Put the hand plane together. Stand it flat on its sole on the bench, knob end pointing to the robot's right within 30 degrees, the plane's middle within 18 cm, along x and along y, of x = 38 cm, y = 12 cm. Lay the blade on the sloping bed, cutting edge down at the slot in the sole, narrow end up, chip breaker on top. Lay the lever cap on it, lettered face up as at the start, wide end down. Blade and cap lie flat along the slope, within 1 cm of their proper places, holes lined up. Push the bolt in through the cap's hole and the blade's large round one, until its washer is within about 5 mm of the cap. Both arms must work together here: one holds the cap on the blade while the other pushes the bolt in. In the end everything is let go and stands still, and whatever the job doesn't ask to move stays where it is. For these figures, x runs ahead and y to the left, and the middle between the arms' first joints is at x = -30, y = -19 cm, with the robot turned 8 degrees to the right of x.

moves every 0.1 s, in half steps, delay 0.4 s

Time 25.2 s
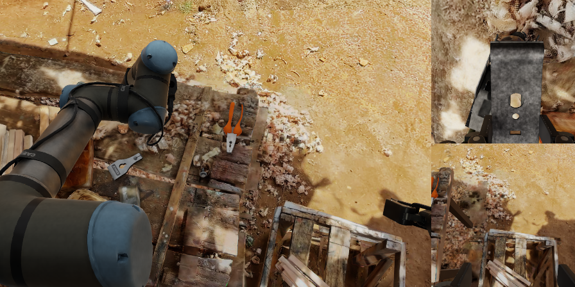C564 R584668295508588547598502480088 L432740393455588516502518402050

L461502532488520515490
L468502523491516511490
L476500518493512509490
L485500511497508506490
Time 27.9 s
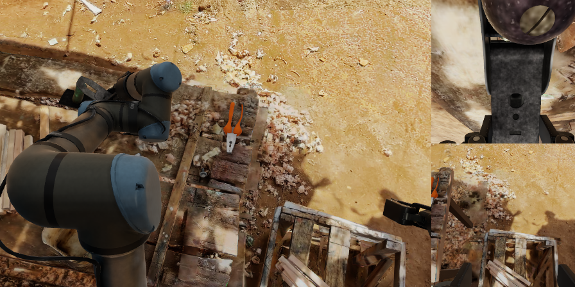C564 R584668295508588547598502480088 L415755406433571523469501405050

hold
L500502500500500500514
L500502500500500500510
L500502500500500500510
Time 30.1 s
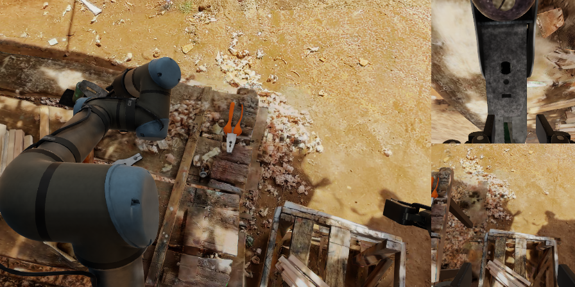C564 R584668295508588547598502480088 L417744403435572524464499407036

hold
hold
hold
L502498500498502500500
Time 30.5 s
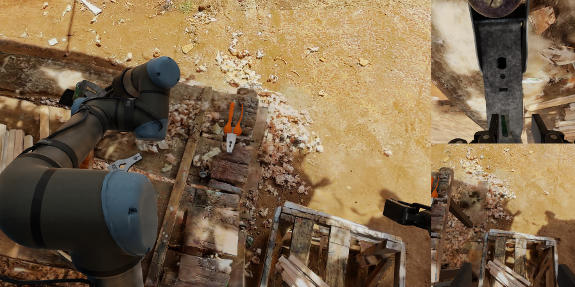C564 R584668295508588547598502480088 L417744402435572524464499407036

L500500498496504502500
L500504496490510501500
L501508492486514499500
L501512486480518498500
L500516482476520498500
L500518478472526497500
L502520476470530497500
L503520472468534497500
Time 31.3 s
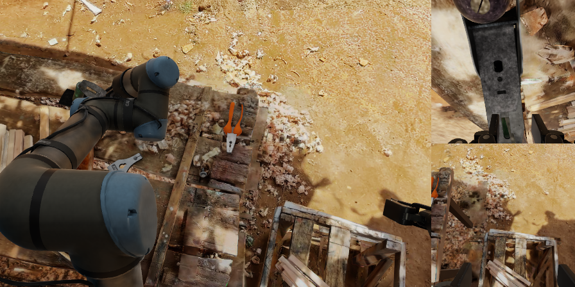C564 R584668295508588547598502480088 L417745402437574523459493409036

L505522470466538495500
L505522468464540494500
L507522467463544492500
L508522465463546492500
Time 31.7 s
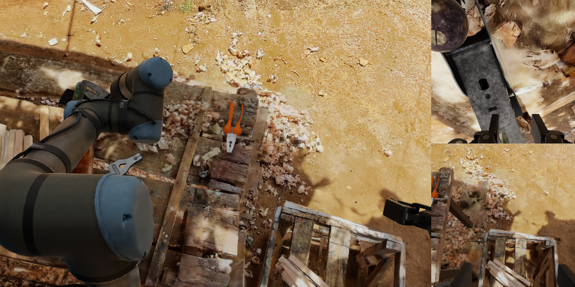C564 R584668295508588547598502480088 L418748398442578521444479420036

L510524461463550490500
L512524459465552490500
L514522457465554488500
L514520457467554489500
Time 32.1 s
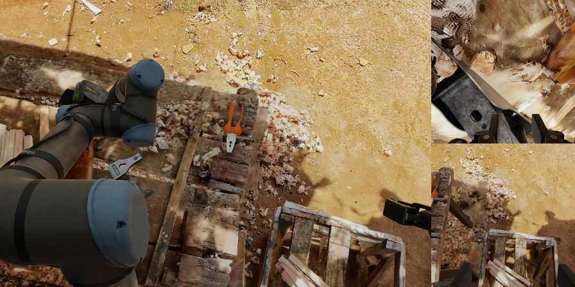C564 R584668295508588547598502480088 L419752392449585516425466443036

L518518458469556487500
L518518458471556487500
L520516458473558485500
L520516458475556485500
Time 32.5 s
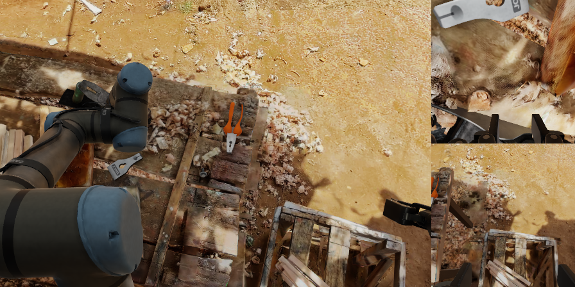C564 R584668295508588547598502480088 L421756385460591512410463478036

L522514458478556484500
L522512460479554484500
L524510462484552482500
L524510464487548485500
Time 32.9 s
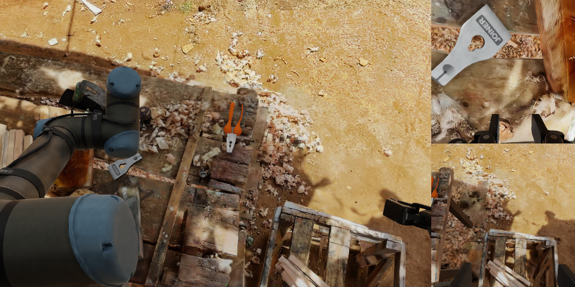C564 R584668295508588547598502480088 L425759378471595507406470518036

L521508466489546485500
L521506468489544485500
L519504470491540485500
L519504474493536487500
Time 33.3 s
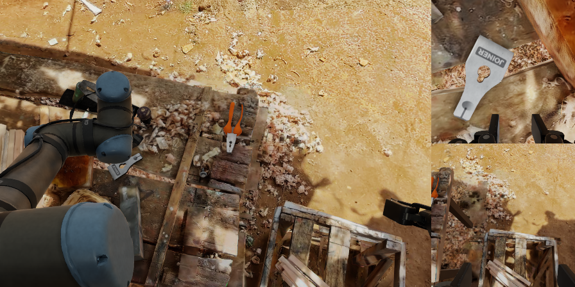C564 R584668295508588547598502480088 L429761371483598504416483551036

L516504478497530488500
L514502481497526490500
L512502483499520492500
L507500489499516494500
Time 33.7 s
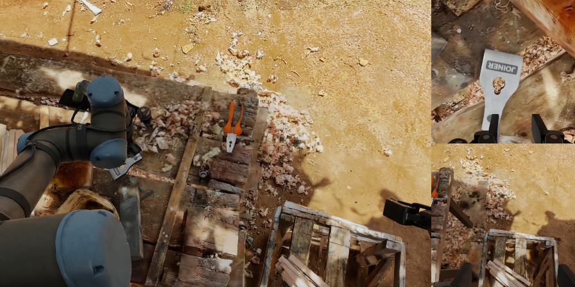C564 R584668295508588547598502480088 L433761366493600501431494572036

L505502492498510496500
hold
hold
hold
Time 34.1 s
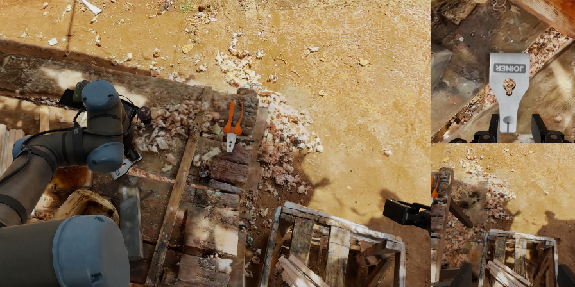C564 R584668295508588547598502480088 L436762362499600500444499583036

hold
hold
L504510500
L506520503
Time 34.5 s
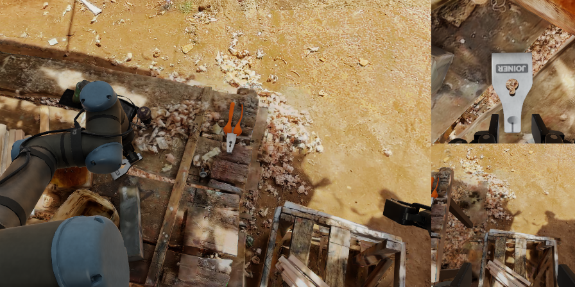C564 R584668295508588547598502480088 L436762362500600500446500584036

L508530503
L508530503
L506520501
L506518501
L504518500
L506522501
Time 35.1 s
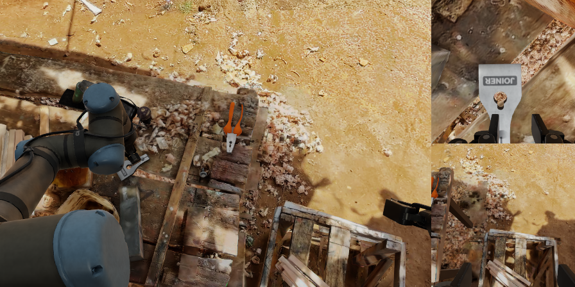C564 R584668295508588547598502480088 L437765362500600500446500584036

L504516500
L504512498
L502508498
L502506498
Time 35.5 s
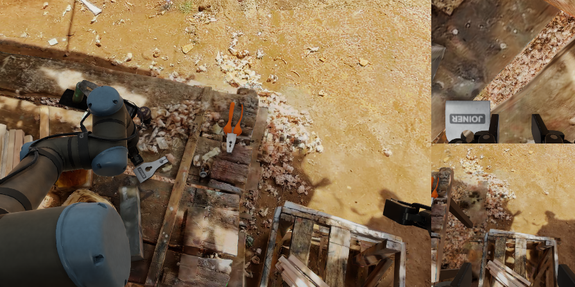C564 R584668295508588547598502480088 L438768363500600500446500584036

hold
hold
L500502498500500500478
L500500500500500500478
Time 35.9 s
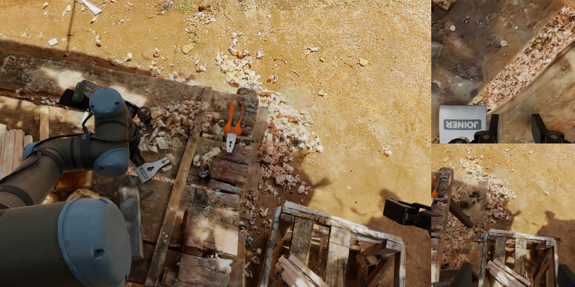C564 R584668295508588547598502480088 L438770363500600500446500584036

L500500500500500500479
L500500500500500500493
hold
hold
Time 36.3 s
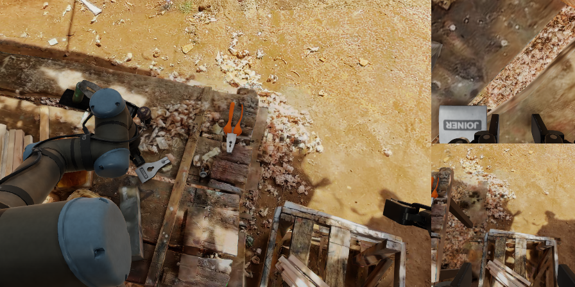C564 R584668295508588547598502480088 L438771363500600500446500584029

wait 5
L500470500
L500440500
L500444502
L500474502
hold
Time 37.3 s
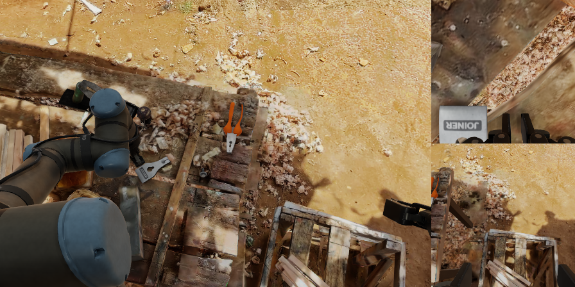C564 R584668295508588547598502480088 L438770363500600500446500584014

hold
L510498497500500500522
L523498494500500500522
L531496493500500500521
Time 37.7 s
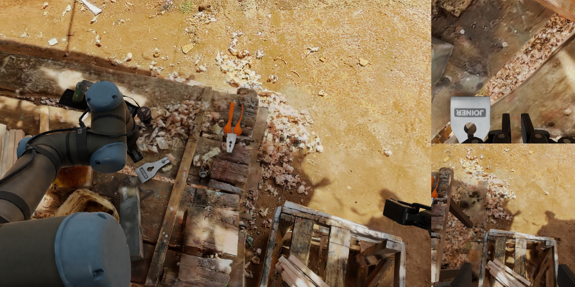C564 R584668295508588547598502480088 L438763363500600500446500584014

L531498491500500500509
L529496491
L529498491
L527496493
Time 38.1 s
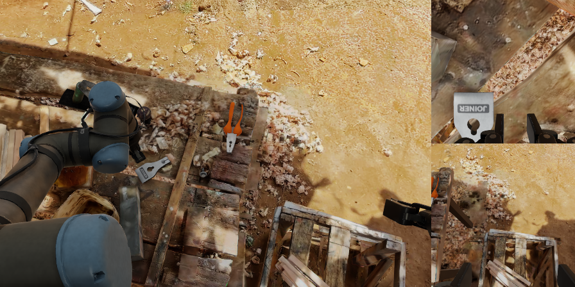C564 R584668295508588547598502480088 L441763362500600500446500584036

L523498492
L519498494
L519500494
L519500494
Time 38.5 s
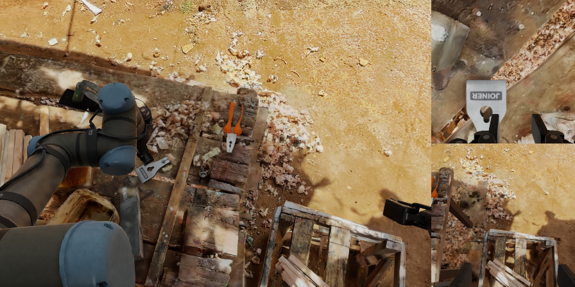C564 R584668295508588547598502480088 L446763361500600500446500584036

L517498494
L513498495
L513498495500502500500
L513500495
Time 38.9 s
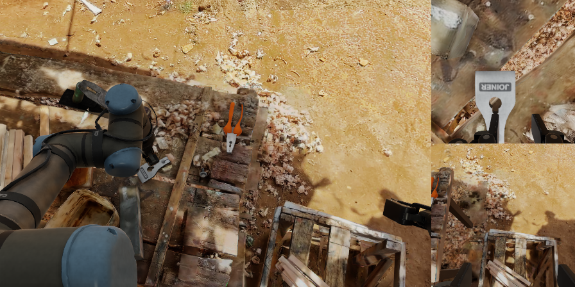C564 R584668295508588547598502480088 L450762360500600500446500584036

L511500495
L508498497
L508498497
L508498497
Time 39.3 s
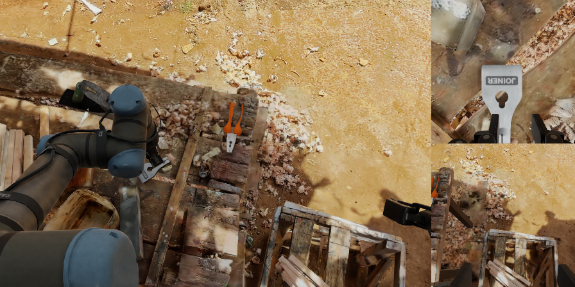C564 R584668295508588547598502480088 L452762360500600500446500584036

L506498499
L506498499
L506498499
L506498499
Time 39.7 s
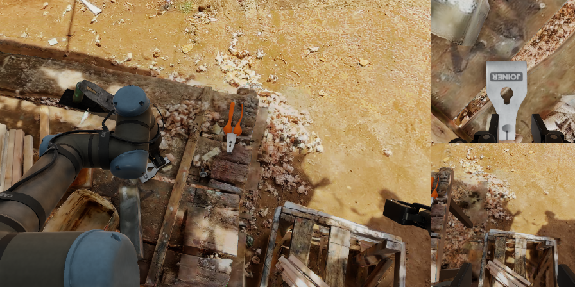C564 R584668295508588547598502480088 L454762359500600500447500585036

L504498498
L504498498
L506498499
L506498499
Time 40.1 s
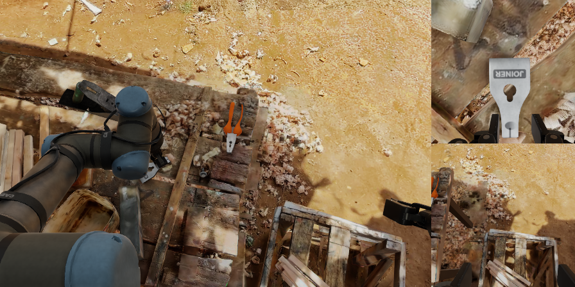C564 R584668295508588547598502480088 L455762359500600500447500585036

L506498499
L504498498
L506498499
L504498500
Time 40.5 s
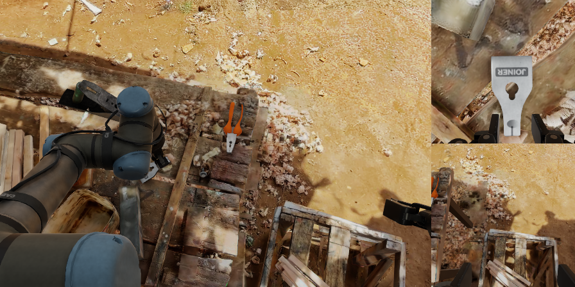C564 R584668295508588547598502480088 L456762358500600500447500585036

hold
hold
hold
hold
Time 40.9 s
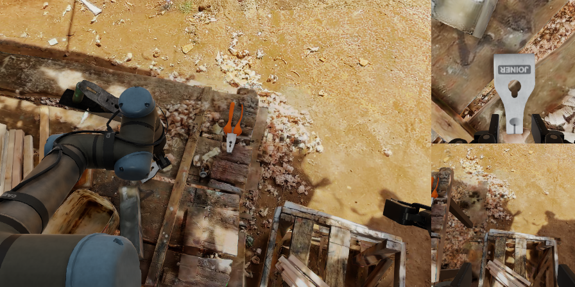C564 R584668295508588547598502480088 L457762358500600500447500585036

L502510502
L504520502
L506528505
L508530503
L508530503
L508530503
L504524502
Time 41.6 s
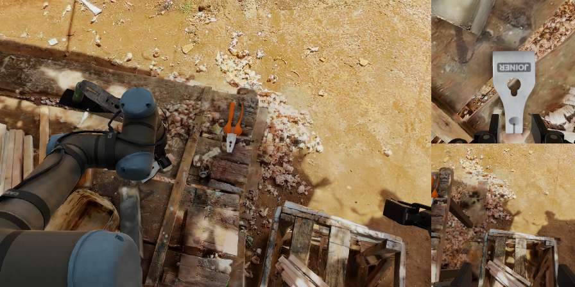C564 R584668295508588547598502480088 L457764359500600500447500585036

L504516500
L502510500
L502506498
L500504498
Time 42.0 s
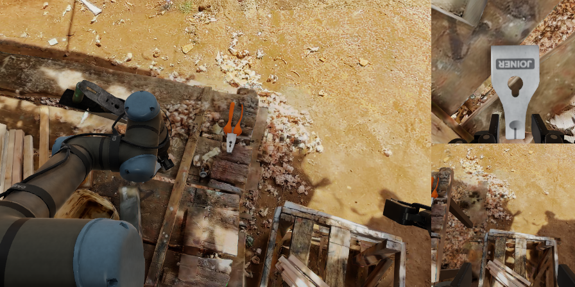C564 R584668295508588547598502480088 L459769360500600500447500585036

hold
L500502498500502500478
L500500500500502500478
L500500500500502500479
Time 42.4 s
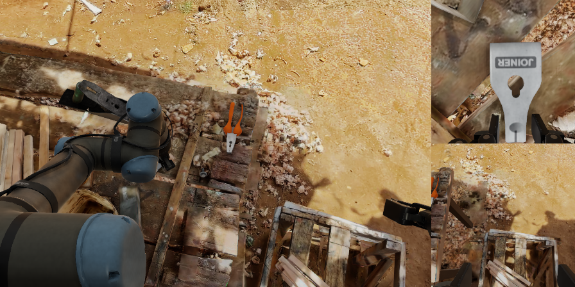C564 R584668295508588547598502480088 L459770360500600500447500585036

L500500500500500500494
L500500500500500500494
L500500500500500500494
hold
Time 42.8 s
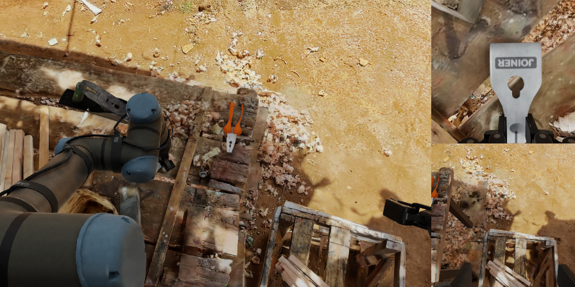C564 R584668295508588547598502480088 L459770360500600500447500585021

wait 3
L498472502
L498446504500498500490
L482412522506488501490
L468404537510478501490
L455396550512472501490
L455400552512472501490
L452400554512470501490
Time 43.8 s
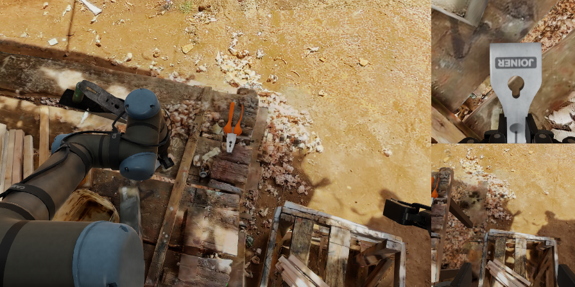C564 R584668295508588547598502480088 L459763360500600500446500584021

L452400554514470501490
L451398551512470501490
L451400551512470501490
L469436533508480501490
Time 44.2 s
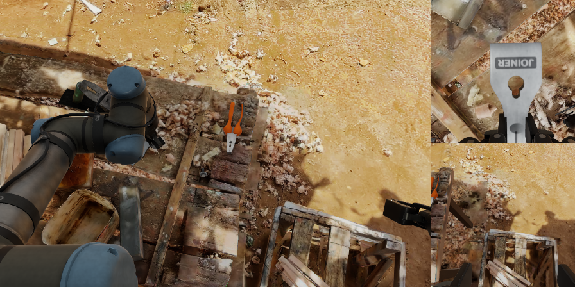C564 R584668295508588547598502480088 L452747368499600507434494575021

L486470517504490500490
hold
hold
hold
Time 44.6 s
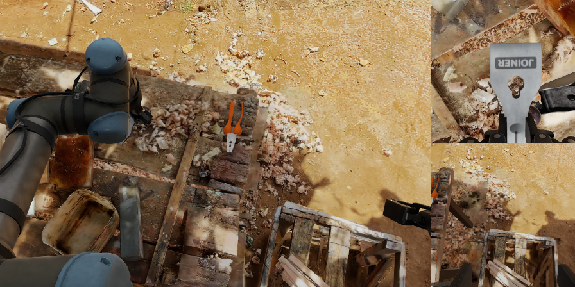C564 R584668295508588547598502480088 L443730377496599514421489561021

hold
L498502500
L496504504500494502490
L491508507502488504490
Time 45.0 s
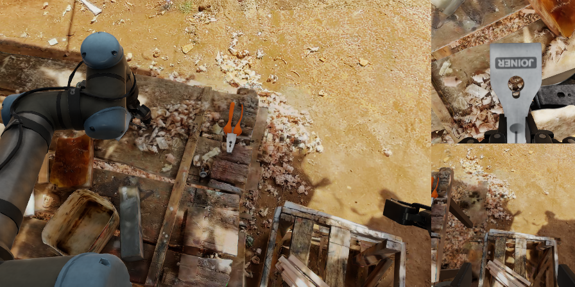C564 R584668295508588547598502480088 L442728378496599514420488559021

L487510513501478506490
L482512518503472506490
L480516520503464506490
L475518526507460507490
L473518527507454509490
L469520529509450509490
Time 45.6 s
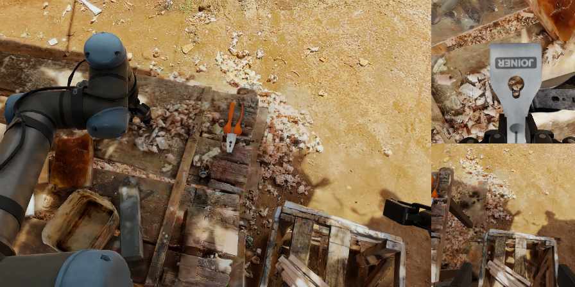C564 R584668295508588547598502480088 L441729380492599514415485551021

L469520531511446511490
L467520533515444512490
L468520535519442512490
L466520535521442510490
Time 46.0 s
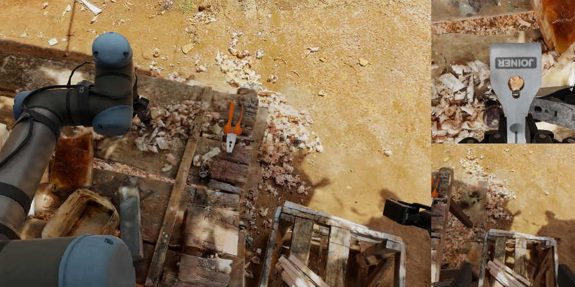C564 R584668295508588547598502480088 L435733385482597515405479523021

L468520535523440510490
L468518535525440511490
L471518533527440511490
L471516533529444509490
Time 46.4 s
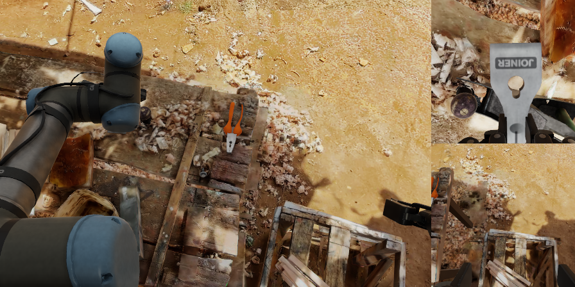C564 R584668295508588547598502480088 L430736390471594516404472491021

L473514531531444509490
L475514530531448509490
L477512526531450507490
L480512524531454507490
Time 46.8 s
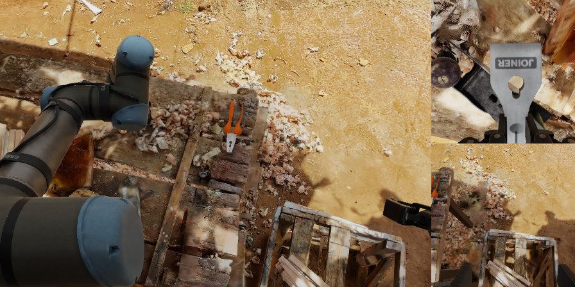C564 R584668295508588547598502480088 L425739396459589517417471452021

L482510522531458507490
L484508521529462507490
L486506519526468505490
L488506515524472502490
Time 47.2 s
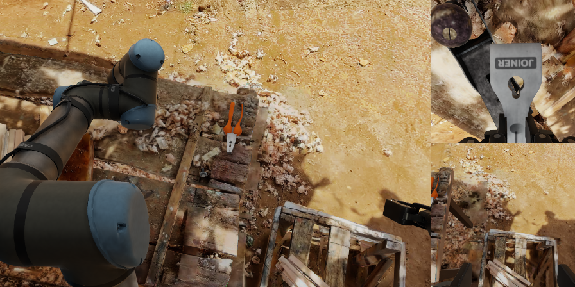C564 R584668295508588547598502480088 L420742401448583519439479423021

L491506511520478504490
L493504507514484503490
L498502504508492503490
hold
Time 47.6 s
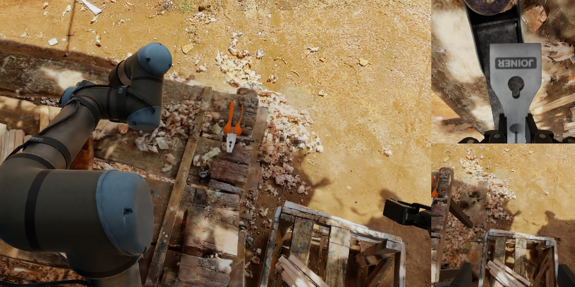C564 R584668295508588547598502480088 L417743405441578520459493409020

hold
hold
hold
hold
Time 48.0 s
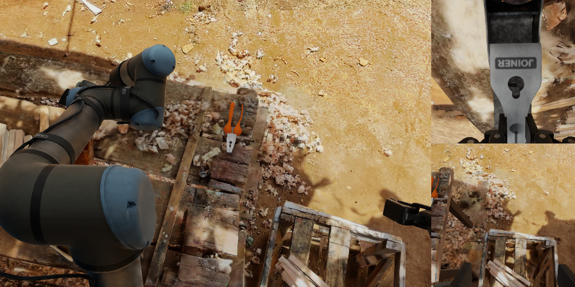C564 R584668295508588547598502480088 L416743406437575521468500405020

L498504500
L498508502
L498518502
L498526500
L498532500
L498532500
L500532500
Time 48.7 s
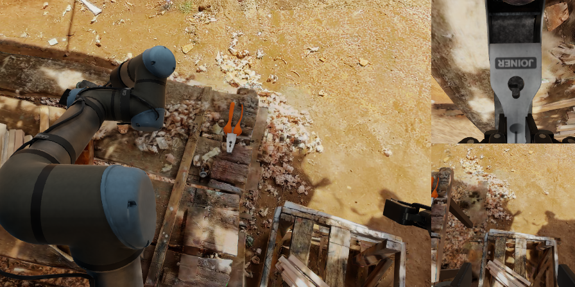C564 R584668295508588547598502480088 L416744406437575521468500405020

L500532500
L500524500
L498516500
L498506500
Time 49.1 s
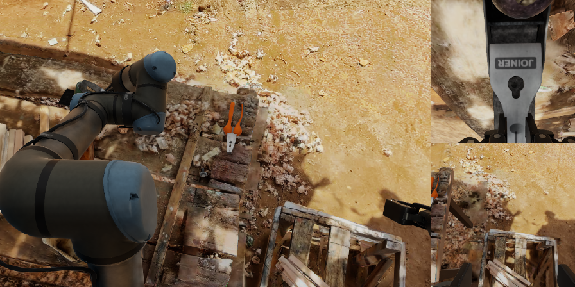C564 R584668295508588547598502480088 L416750406437575521468500405020

L500506500
hold
hold
L500500500500500498514
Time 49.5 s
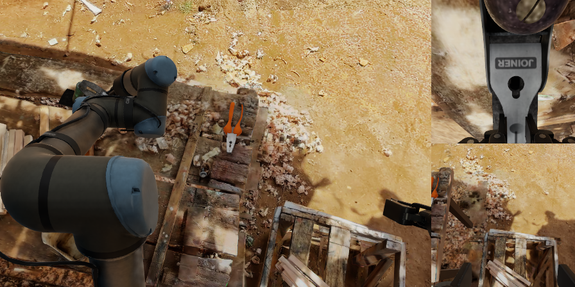C564 R584668295508588547598502480088 L416753406437575521468500405020

L500500500500500498512
L500500500500500498512
hold
hold
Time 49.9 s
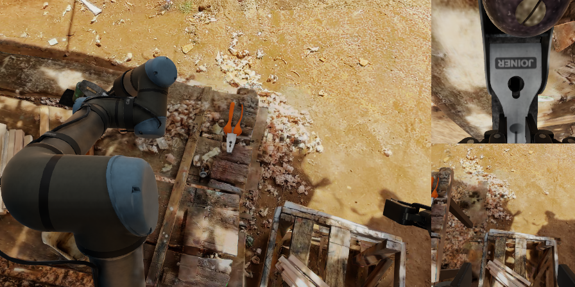C564 R584668295508588547598502480088 L416754406437575521468500405020

hold
hold
hold
hold
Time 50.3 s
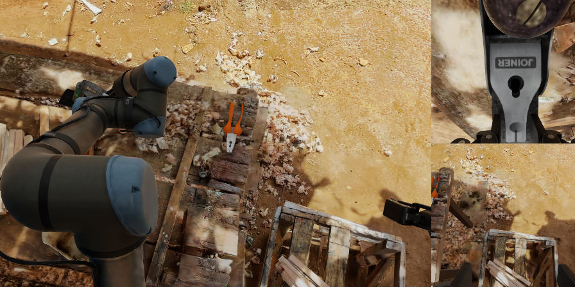C564 R584668295508588547598502480088 L416754406438575521468500405032

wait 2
L515480495
L529460491
L551432489502492500500
L561420490502484500500
L571412493504476500500
L573412495504474498500
L575412497506472499500
L575410495506472499500
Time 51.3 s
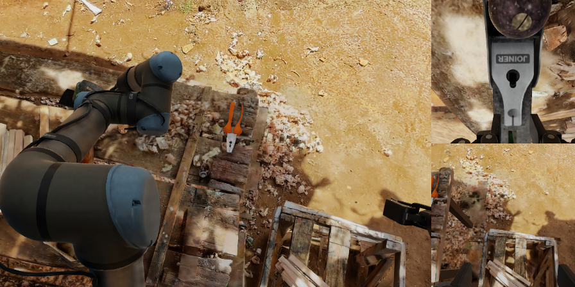C564 R584668295508588547598502480088 L423744404437575519472500404032

L549442497504482500500
L522476500502492500500
L500504502
hold
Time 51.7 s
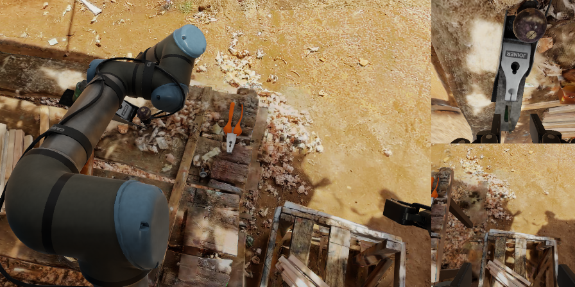C564 R584668295508588547598502480088 L434731403435576511486502401032

hold
hold
hold
hold
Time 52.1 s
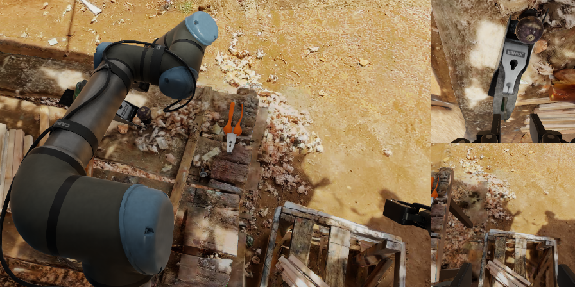C564 R584668295508588547598502480088 L439725403435575508492504400032

hold
L500502500
L498504500502496496500
L494510499505490494500
L488516499509482491500
L486520499511474489500
L484524498514468485500
L482528496514462481500
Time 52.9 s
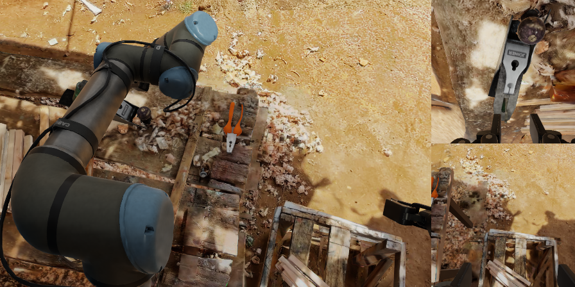C564 R584668295508588547598502480088 L439726403436576508493505400032

L480530496516458479500
L478532496516452479500
L478534496518448480500
L476534496518442480500
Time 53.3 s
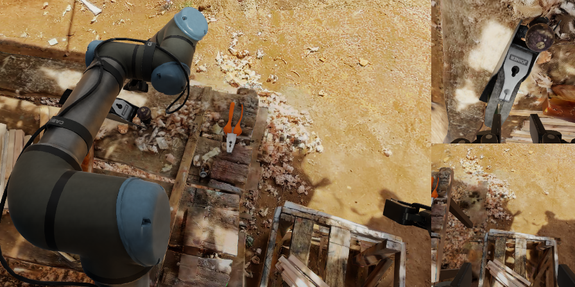C564 R584668295508588547598502480088 L436730403442581503514513402032

L476532496518436478500
L476532496516432478500
L478530498516428478500
L478530498514426479500
